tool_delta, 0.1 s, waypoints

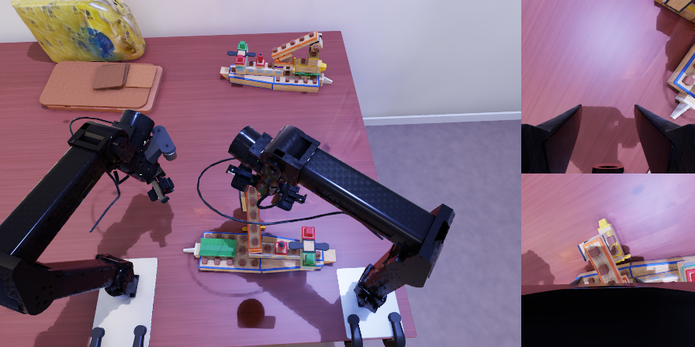R -4 656 293, -18 98 13, 91 21 -34, 60. L -237 695 345, 23 96 13, 52 -1 -85, 49. Camera 851, 0 88 47, 100 0 0

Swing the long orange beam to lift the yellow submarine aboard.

R489497501493515475501 L500500500500500500501
